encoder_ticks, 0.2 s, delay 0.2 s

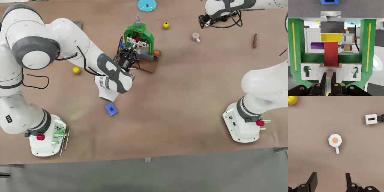R joints -20 -3 36 -138 0 143 -1, 498 -391 192, 12 0 -99, 26 -97 3, 51. L joints -60 27 -7 -140 140 98 10, 390 36 165, 90 -43 0, 43 90 -1, 10. Camera -315 14 1057, 41 -2 -91, -6 -100 -1
1822,2015,2453,477,2050,3671,2039,51,1366,2354,1965,455,3646,3158,2165,10

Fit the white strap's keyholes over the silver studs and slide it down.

1822,2015,2453,477,2050,3671,2039,50,1369,2357,1969,463,3652,3164,2167,0
